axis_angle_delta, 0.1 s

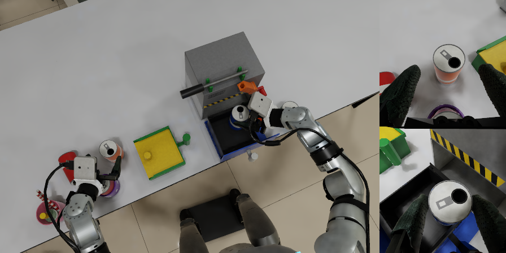R 384 -149 101, 52 59 -61, 74 -67 -1, 52. L 384 262 110, 74 -32 -59, -39 -92 0, 74. Camera 175 81 869, 28 -10 -96, -33 -94 0

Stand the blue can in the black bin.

right position: 0.2 0.1 -0.7; rotation: -0.46 -0.20 0.87 0.6; gripper: 1.1
left position: 0.0 0.0 0.0; rotation: 0.49 -0.03 0.87 0.1; gripper: 7.4
